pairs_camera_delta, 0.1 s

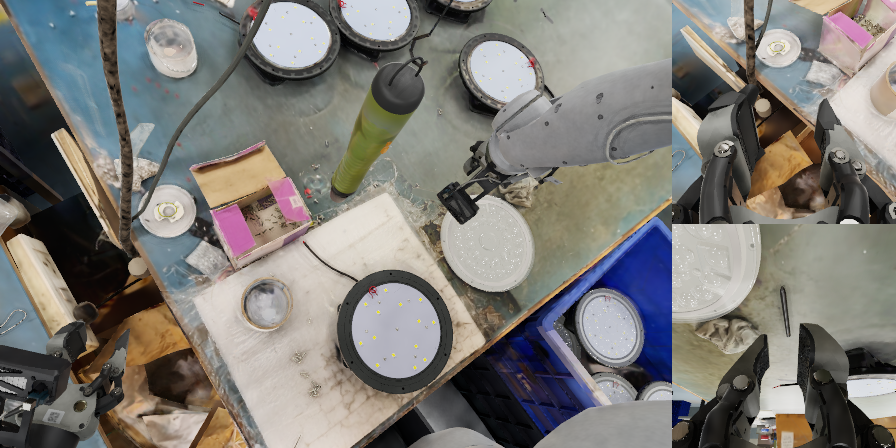R 280 -100 823, 4 10 99, -63 -77 10, 22. L -286 137 527, 10 -73 67, 96 24 12, 39. Camera 748, 19 -28 -94

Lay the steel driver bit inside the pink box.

R: position x=+0 y=+0 z=+4 rotation rx=+0.1 ry=+0.2 rz=-0.4 grip=-2 | L: position x=+0 y=+0 z=+0 grip=-1
